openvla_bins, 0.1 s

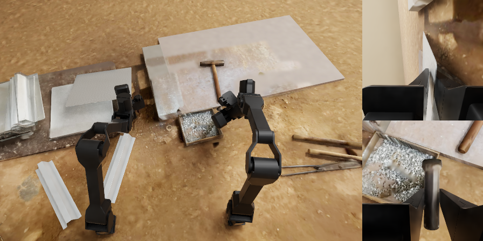R 195 -27 978, -28 11 95, 82 -48 30, 15. L -277 -127 1083, -22 -62 75, 7 76 65, 1. Camera 925, -1 -53 -85

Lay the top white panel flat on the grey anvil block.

128 128 128 128 128 128 0 128 127 126 133 127 129 0
